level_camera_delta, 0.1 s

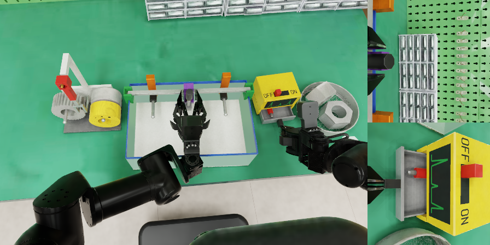R 344 841 356, -10 77 63, 99 0 15, 3. L 17 686 404, -3 3 100, 100 -1 3, 35. Camera 862, 0 91 42, 100 0 0

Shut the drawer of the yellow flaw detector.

R497498515501500500498 L500500500500500500501
